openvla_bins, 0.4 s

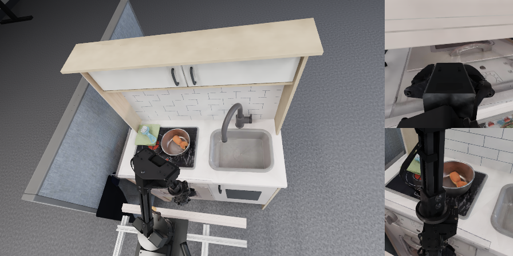R -34 254 809, 1 18 98, -99 -13 4, 51. Camera 746, -19 -49 -85

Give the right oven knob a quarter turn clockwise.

130 128 128 126 131 132 0
